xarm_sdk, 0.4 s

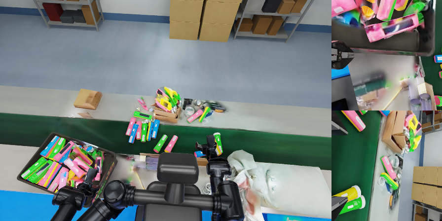R 464 -224 171, 81 12 -58, 16 -99 2, 107. L 94 459 167, 34 -8 -94, -23 -97 0, 0. Camera -122 34 1388, 57 3 -82, 8 -100 2
right.set_servo_cartesian([464.2, -223.6, 171.0, 178.3, -54.5, 10.5])
right.set_gripper_position(850)
left.set_servo_cartesian([93.6, 459.0, 167.0, 179.7, -20.5, -13.0])
left.set_gripper_position(0)

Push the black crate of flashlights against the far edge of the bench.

left.set_servo_cartesian([66.8, 483.0, 164.5, 179.9, -20.2, -12.8])
